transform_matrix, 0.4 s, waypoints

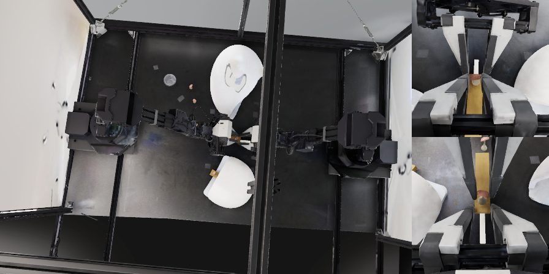R 3 -31 38, 2 80 -60, 100 0 2, 22. L 4 -13 67, 0 -78 -62, -100 -1 1, 15. Camera -212 64 1488, 15 2 -99, 10 -100 -1
right matrix: -0.017 1.000 0.016 0.003 0.599 -0.002 0.801 -0.031 0.801 0.023 -0.598 0.038; gripper: 0.022
left matrix: 0.015 -1.000 0.002 0.004 -0.624 -0.010 -0.781 -0.013 0.781 0.010 -0.624 0.067; gripper: 0.015

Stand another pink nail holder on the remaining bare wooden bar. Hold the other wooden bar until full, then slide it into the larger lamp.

right matrix: -0.017 1.000 0.015 0.003 0.599 -0.002 0.801 -0.032 0.801 0.023 -0.599 0.038; gripper: 0.000
left matrix: 0.013 -1.000 0.000 0.003 -0.627 -0.008 -0.779 -0.012 0.779 0.011 -0.627 0.060; gripper: 0.000
